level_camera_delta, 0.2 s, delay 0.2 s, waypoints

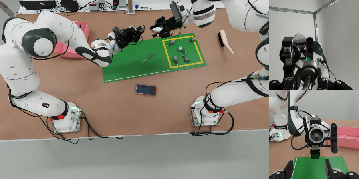R 119 673 603, -92 34 -19, -20 0 98, 60. L 45 653 600, 82 -54 18, -53 -84 -11, 32. Camera 1018, 1 95 31, 100 -1 0

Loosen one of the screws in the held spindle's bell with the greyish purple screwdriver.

R472498508499503503499 L500500500500501500468
